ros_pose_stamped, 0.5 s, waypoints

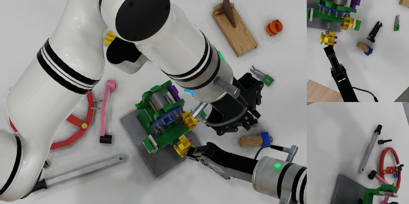R 285 -19 137, 40 68 -61, 39 47 79, 1. L 305 -85 298, -18 -47 -87, 66 -71 25, 14. Camera 165 64 935, 27 -3 -96, -11 -99 0
right_pose: {position: {x: 0.2853, y: -0.0192, z: 0.1366}, orientation: {x: 0.277, y: 0.854, z: 0.432, w: 0.094}}
right_gripper: {position: 0.0012}
left_pose: {position: {x: 0.3054, y: -0.0845, z: 0.2977}, orientation: {x: 0.910, y: 0.325, z: -0.168, w: 0.198}}
left_gripper: {position: 0.0142}

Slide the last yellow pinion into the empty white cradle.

right_pose: {position: {x: 0.2857, y: 0.0124, z: 0.1192}, orientation: {x: 0.375, y: 0.804, z: 0.461, w: 0.006}}
right_gripper: {position: 0.0000}
left_pose: {position: {x: 0.3053, y: -0.0846, z: 0.2977}, orientation: {x: 0.909, y: 0.325, z: -0.169, w: 0.198}}
left_gripper: {position: 0.0134}
